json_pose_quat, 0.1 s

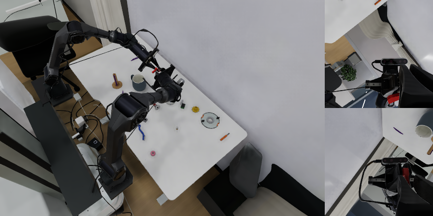R 429 -50 344, 35 86 -37, -80 7 -60, 17. L 445 -23 328, 17 -94 -30, 80 -4 59, 7. Camera -2 -611 1095, 34 43 -84, 78 -62 0
{"right": {"position": [0.429, -0.050, 0.344], "rotation": [0.546, -0.669, 0.485, 0.137], "gripper": 0.017}, "left": {"position": [0.445, -0.023, 0.328], "rotation": [0.553, 0.692, 0.415, -0.208], "gripper": 0.007}}

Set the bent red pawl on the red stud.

{"right": {"position": [0.423, -0.069, 0.349], "rotation": [0.546, -0.671, 0.484, 0.134], "gripper": 0.018}, "left": {"rotation": [0.554, 0.691, 0.415, -0.207], "gripper": 0.000}}
